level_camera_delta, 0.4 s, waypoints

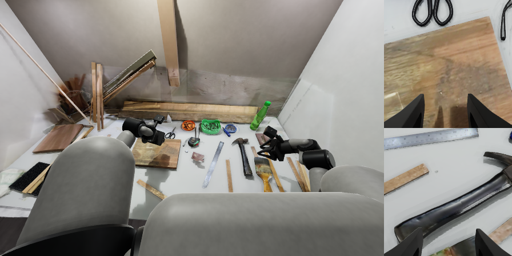R 333 524 356, -52 77 37, 58 -1 82, 41. L -174 544 442, 17 87 47, 94 0 -34, 35. Base. Camera 673, 0 72 70, 100 0 0

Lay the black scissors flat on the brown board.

R501499500501500499501 L500500500500500501500 B505483500
